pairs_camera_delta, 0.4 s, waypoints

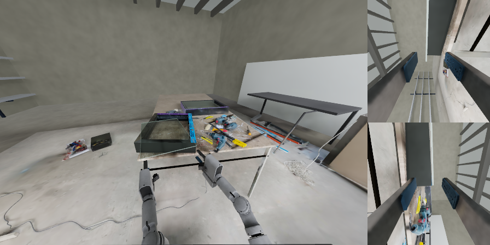R 94 214 678, -45 -39 81, 5 -91 -41, 48. L -213 253 591, -35 -39 85, 5 90 43, 51. Base. Camera 585, 0 -90 -44

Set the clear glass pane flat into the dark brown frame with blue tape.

R: position x=-8 y=-13 z=+9 rotation rx=+2.4 ry=-0.6 rz=-3.4 grip=-1 | L: position x=+4 y=-4 z=+1 rotation rx=+0.9 ry=-0.9 rz=+3.1 grip=-5 | base forward=+0 left=+0 turn_left=+0.0
